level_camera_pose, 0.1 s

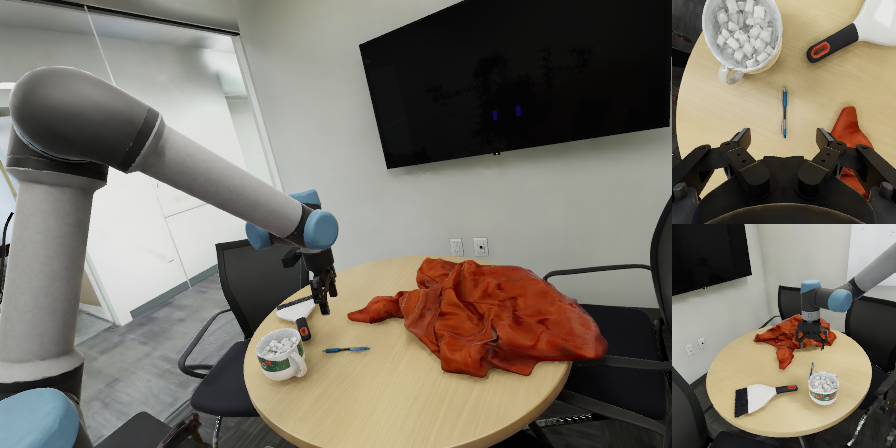R -111 408 782, -1 100 -1, 21 1 98, 85. Camera 561, -6 25 97, 97 23 0
R472602445499600499521501598085

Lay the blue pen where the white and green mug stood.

R473601446500600500521500598085
